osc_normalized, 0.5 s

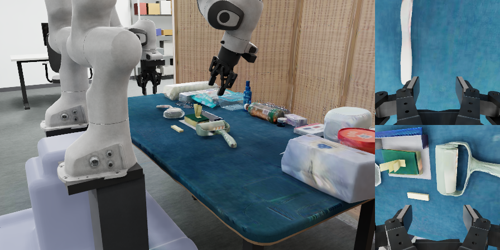R 422 -163 192, -16 38 -91, -6 -93 -37, 62. L 356 317 101, 0 0 -100, -99 -14 0, 45. Camera -219 -1110 411, 46 84 -30, 87 -48 -1

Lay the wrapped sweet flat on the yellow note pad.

[0.000, 0.000, 0.000, 0.000, 0.000, 0.000, -0.46, -0.444, 0.656, -0.032, 0.001, -0.005, 0.274, -0.06]
